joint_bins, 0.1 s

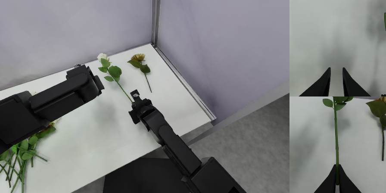R joints -2 0 39 -89 -1 -2 35, 483 78 69, 66 49 -57, 60 -80 0, 5. L joints 33 -36 -59 101 51 86 -75, 503 253 110, 15 10 -98, 55 -83 0, 21. Torso joints 32. Base. Camera 220 26 606, 50 1 -87, 3 -100 1

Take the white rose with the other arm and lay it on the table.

122 134 128 131 120 140 126 0 108 117 142 142 128 120 138 56 128 128 128 128
